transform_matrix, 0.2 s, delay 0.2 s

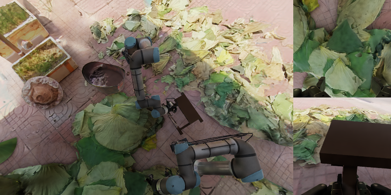R -156 156 188, -82 -6 -57, -12 99 7, 22. L 379 614 617, 47 2 -88, -2 100 1, 87. Camera 295 418 1712, -14 -29 -95, -90 44 0
right matrix: -0.564 -0.123 -0.817 -0.156 -0.126 0.990 -0.062 0.156 0.816 0.068 -0.574 0.188; gripper: 0.022
left matrix: -0.883 -0.018 0.469 0.379 -0.010 1.000 0.019 0.614 -0.469 0.012 -0.883 0.617; gripper: 0.087

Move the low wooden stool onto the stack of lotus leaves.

right matrix: -0.615 0.139 -0.776 -0.180 0.037 0.988 0.148 0.120 0.787 0.063 -0.613 0.248; gripper: 0.000
